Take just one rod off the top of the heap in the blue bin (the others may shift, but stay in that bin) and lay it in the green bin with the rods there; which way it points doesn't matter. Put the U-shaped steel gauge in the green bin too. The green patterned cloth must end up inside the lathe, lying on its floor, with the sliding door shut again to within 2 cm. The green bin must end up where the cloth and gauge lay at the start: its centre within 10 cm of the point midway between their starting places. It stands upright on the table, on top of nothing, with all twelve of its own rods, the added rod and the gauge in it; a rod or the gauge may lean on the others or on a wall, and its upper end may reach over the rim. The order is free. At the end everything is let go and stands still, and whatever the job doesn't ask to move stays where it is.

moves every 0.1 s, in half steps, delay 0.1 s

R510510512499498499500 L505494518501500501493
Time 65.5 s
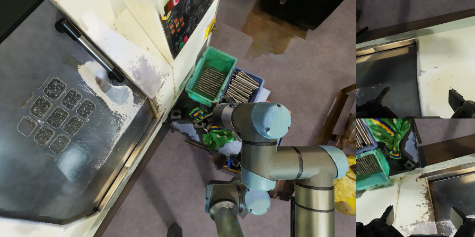C573 R522669306465588533431500427087 L415667194465588533432500427088

R524520525 L509490538504500501493
R547540549495496493500 L517478576507502501493
R563554564494494492500 L519470600509502503500
R580568585491492489500 L527462626511504502500
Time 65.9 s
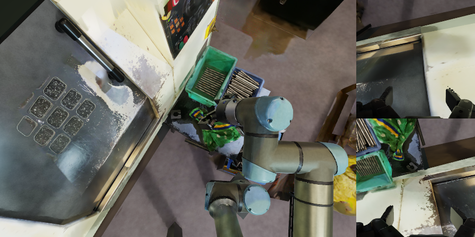C573 R527673312467589531433501426087 L417665203465587536431502427081

R586572590493492490500 L528460635513502504500
R590574594491492489500 L531458640516502504494
R591576593491492489500 L531458643514502505494
R590576594491492489500 L532458642514504505494
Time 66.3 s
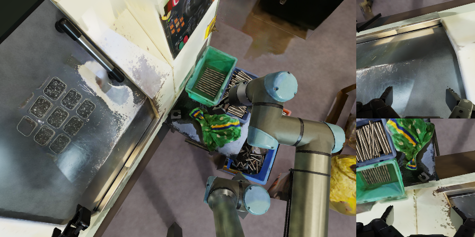C573 R543686328472593524437501423087 L422658227464583543430507429078

R590574594492492488500 L531458643513504504500
R590572594492492488500 L531458640513502504494
R590572594491492489500 L531458643513502504493
R590574594491492489500 L532458642513502504494
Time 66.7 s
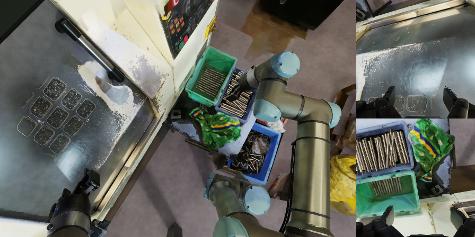C573 R559700345478596518441501420087 L428650253463578551428511431072

R591574596491490489500 L531458643516504504500
R590574594492490488500 L531460640516502504494
R590574594493492490500 L532460642514502505494
R587580592493492490500 L532458642513502504494
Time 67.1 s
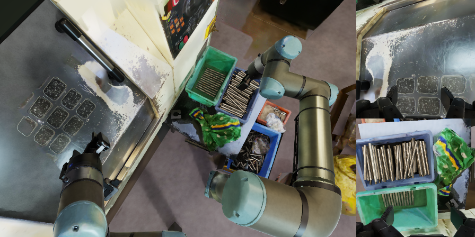C573 R575714362484598512445501416087 L434643279462572559427515434066

R587584592493492490500 L531458643513504504500
R580592588493492490490 L529458642514504502493
R575596586494494492490 L532460642513502504492
R565608580495496493478 L530462632513502504493
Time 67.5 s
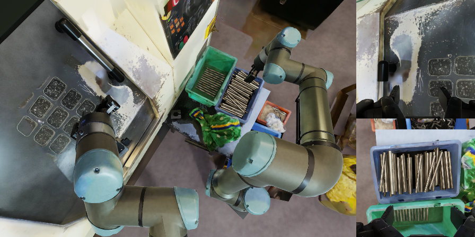C573 R591729379489599506449500414082 L439635305462566565425520437059

R557614574498498496487 L527464623513502504500
R543618562499500499467 L519474591509502503500
R535614554500500500478 L515480569506502503500
R523588537500500500480 L508492532
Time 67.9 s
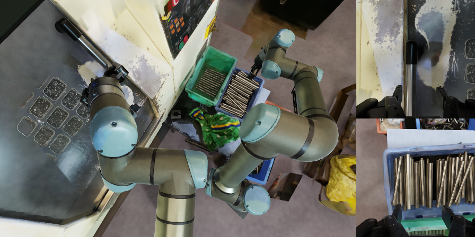C573 R600750391491600505450500413058 L444629325462560570424523439055

R517564526500500500493 L503496514
R509530514
R505514507
hold
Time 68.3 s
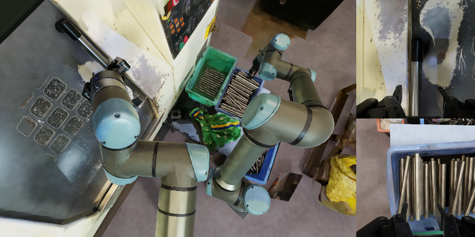C573 R603761396491600504450500413044 L445629328462560571423522440055

hold
R504516501500498500493 L495510514
R508532500500498500493 L490520526
R511556497500498500476 L480534545
R514568494500500500482 L477540552
